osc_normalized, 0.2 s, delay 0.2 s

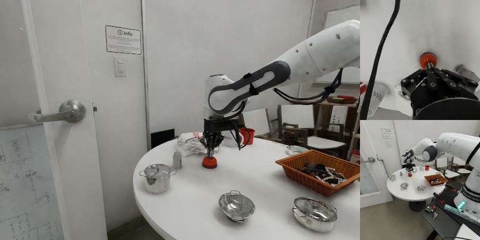R 798 -31 57, 4 -2 -100, 46 89 0, 0. Camera 430 639 403, 61 -75 -25, -78 -63 1

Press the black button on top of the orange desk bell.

[0.000, 0.000, 0.000, 0.000, 0.000, 0.000, 1.00]
